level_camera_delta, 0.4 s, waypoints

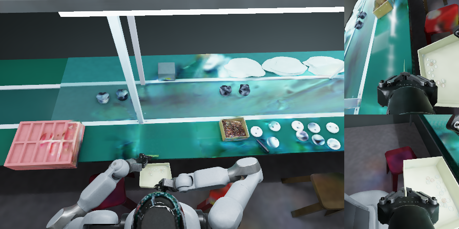R -100 1357 213, -61 79 7, 11 0 99, 6. L -119 1278 392, 52 72 46, 4 52 -86, 1. Camera 1345, 1 87 49, 100 -1 0

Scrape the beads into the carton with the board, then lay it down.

R502443501500500500494 L466502513501500500499
